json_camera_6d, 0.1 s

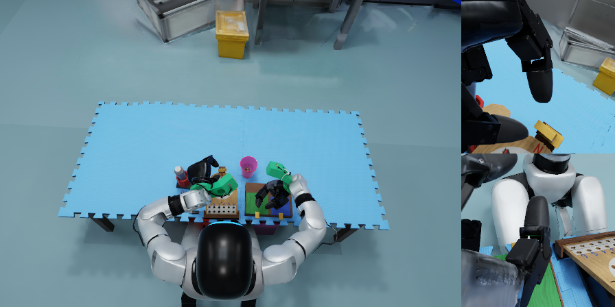R 113 186 1009, -54 72 -43, -65 -2 76, 32, tips 5 66 126, 2 107 120, -42 46 51. L -52 64 1041, 48 3 88, 12 99 -10, 26, tips -5 -71 128, -6 -105 123, -46 -48 60. Camera 1105, 2 -52 -85
{"right": {"position": [0.113, 0.186, 1.009], "rotation": [-0.540, -0.691, -0.480, -0.647, -0.023, 0.762], "gripper": 0.032, "thumb": [0.005, 0.066, 0.126], "index": [0.002, 0.107, 0.120], "middle": [-0.042, 0.046, 0.051]}, "left": {"position": [-0.052, 0.064, 1.041], "rotation": [0.870, -0.151, -0.469, 0.119, 0.988, -0.097], "gripper": 0.026, "thumb": [-0.005, -0.071, 0.128], "index": [-0.006, -0.105, 0.123], "middle": [-0.046, -0.048, 0.060]}}

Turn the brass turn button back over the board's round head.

{"right": {"position": [0.113, 0.186, 1.008], "rotation": [-0.541, -0.691, -0.479, -0.647, -0.021, 0.762], "gripper": 0.039, "thumb": [0.006, 0.067, 0.126], "index": [0.002, 0.107, 0.119], "middle": [-0.042, 0.046, 0.051]}, "left": {"position": [-0.046, 0.065, 1.045], "rotation": [0.936, -0.008, -0.352, 0.031, 0.998, 0.057], "gripper": 0.033, "thumb": [-0.005, -0.072, 0.128], "index": [-0.006, -0.104, 0.123], "middle": [-0.046, -0.048, 0.060]}}
